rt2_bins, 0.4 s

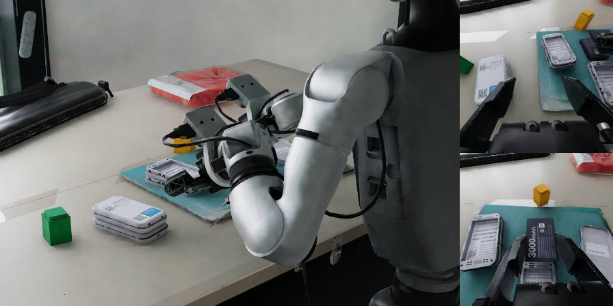R 367 5 49, 81 5 -58, 6 -100 0, 47. L 276 161 56, 83 0 -55, 0 -100 0, 74. Camera -626 849 550, 71 -60 -37, -65 -76 0

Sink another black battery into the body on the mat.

0 102 125 127 126 129 122 141 128 128 128 128 128 128 22
